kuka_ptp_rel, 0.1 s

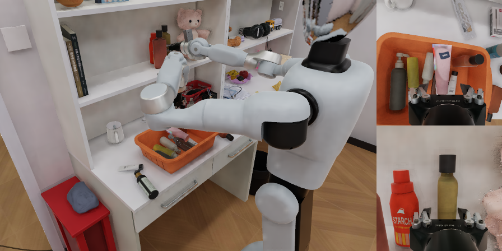R joints 7 64 -27 48 65 -18 24, 926 -336 421, 97 -16 -18, -16 -99 0, 62. L joints -14 -72 53 -72 -162 31 -75, 580 -50 194, 16 -20 -97, 3 -98 21, 75. Camera -159 778 835, 54 -66 -53, -78 -63 0

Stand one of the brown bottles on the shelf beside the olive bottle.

R: PTP_REL {A1 -0.08, A2 0.04, A3 0.02, A4 0.05, A5 -0.07, A6 0.08, A7 0.15}
R: GRIP(62.8)
L: GRIP(73.8)
